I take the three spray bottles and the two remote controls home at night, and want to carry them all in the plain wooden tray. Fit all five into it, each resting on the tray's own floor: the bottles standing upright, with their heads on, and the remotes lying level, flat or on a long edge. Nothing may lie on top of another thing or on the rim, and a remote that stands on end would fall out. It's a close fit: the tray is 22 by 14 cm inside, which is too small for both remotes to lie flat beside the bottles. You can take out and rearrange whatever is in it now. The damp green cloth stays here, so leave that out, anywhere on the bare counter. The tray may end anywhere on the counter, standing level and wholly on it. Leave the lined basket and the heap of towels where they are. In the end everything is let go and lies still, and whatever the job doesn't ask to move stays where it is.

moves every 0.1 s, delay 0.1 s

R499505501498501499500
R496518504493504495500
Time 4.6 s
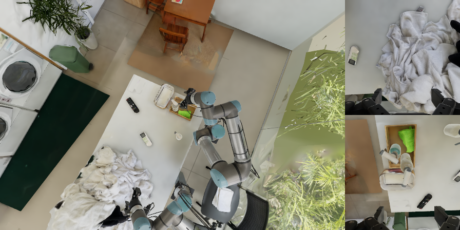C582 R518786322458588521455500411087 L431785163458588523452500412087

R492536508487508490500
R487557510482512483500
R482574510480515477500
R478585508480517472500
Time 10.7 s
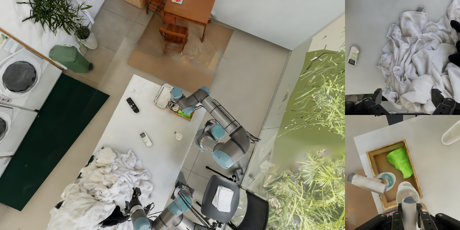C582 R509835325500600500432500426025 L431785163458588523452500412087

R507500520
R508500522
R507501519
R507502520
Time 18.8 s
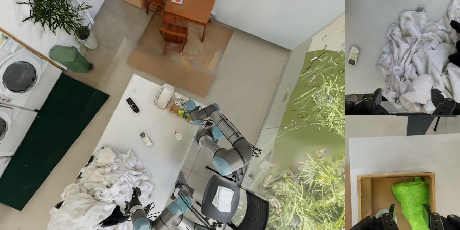C582 R534871312500600500455500410051 L431785163458588523452500412087

R500504499
R500504499
R500504499
R500504499
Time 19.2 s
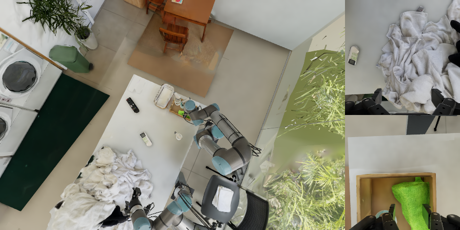C582 R534872312500600500455500410051 L431785163458588523452500412087

R500504499
R500504499
R500504499
R500504499
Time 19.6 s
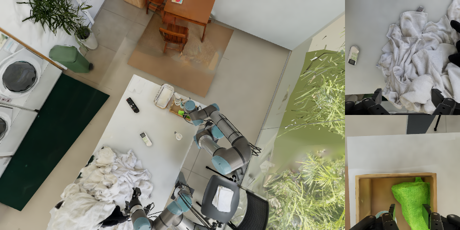C582 R534873312500600500455500410051 L431785163458588523452500412087

R500504499
R500504499
R500504499
R500504499
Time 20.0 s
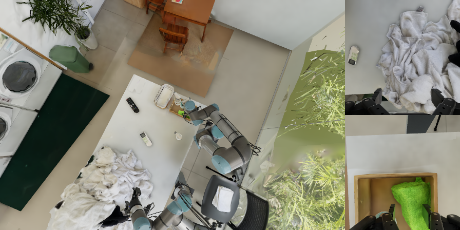C582 R534873312500600500455500410051 L431785163458588523452500412087

R500505499
R500505499
R500505499
R500504499
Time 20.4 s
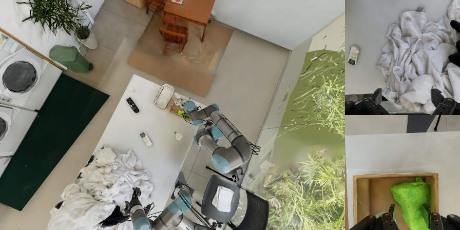C582 R534874312500600500455500410051 L431785163458588523452500412087

R500504499
R500504499
R500504499
R500504499
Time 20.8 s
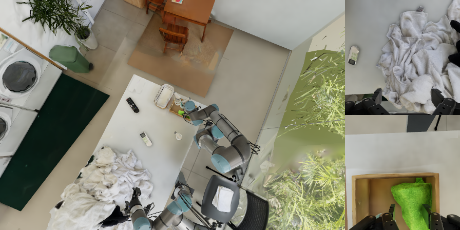C582 R534875312500600500455500410051 L431785163458588523452500412087

R500504499
R500504499
R500505499
R500504499
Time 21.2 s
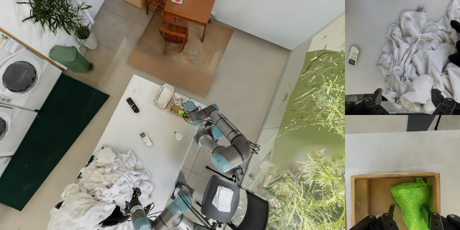C582 R534876312500600500455500410051 L431785163458588523452500412087

R500504499
R500504499
R500505499
R500505498
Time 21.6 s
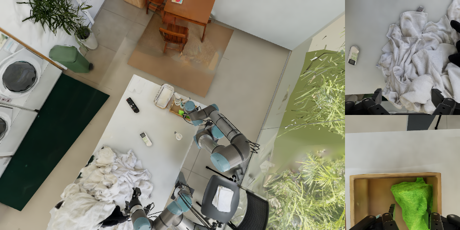C582 R534877312500600500455500410051 L431785163458588523452500412087

R500505498
R500500500
R500500500
hold
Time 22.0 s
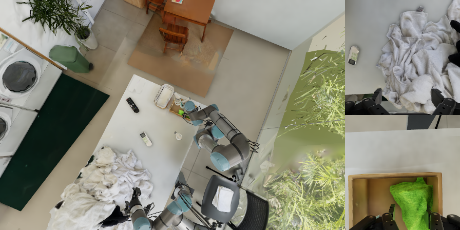C582 R534878312500600500455500410051 L431785163458588523452500412087

hold
hold
hold
hold
